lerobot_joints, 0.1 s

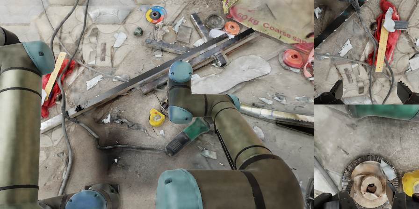R joints 88 -85 131 -137 -90 -44, 413 -94 42, 0 0 -100, -68 73 0, 56. L joints 101 -96 102 -116 -98 22, 499 405 327, 34 -7 -94, 21 98 0, 88. Camera 82 -3 974, 33 -2 -94, -2 -100 1
{"right_j1.pos": 88.4, "right_j2.pos": -85.1, "right_j3.pos": 131.0, "right_j4.pos": -136.7, "right_j5.pos": -90.4, "right_j6.pos": -44.1, "right_grip.pos": 64, "left_j1.pos": 100.5, "left_j2.pos": -95.7, "left_j3.pos": 102.4, "left_j4.pos": -115.7, "left_j5.pos": -98.2, "left_j6.pos": 21.8, "left_grip.pos": 100}

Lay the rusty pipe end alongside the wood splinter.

{"right_j1.pos": 88.4, "right_j2.pos": -85.1, "right_j3.pos": 130.8, "right_j4.pos": -136.4, "right_j5.pos": -90.2, "right_j6.pos": -44.2, "right_grip.pos": 64, "left_j1.pos": 100.5, "left_j2.pos": -95.7, "left_j3.pos": 102.4, "left_j4.pos": -115.7, "left_j5.pos": -98.2, "left_j6.pos": 21.8, "left_grip.pos": 100}
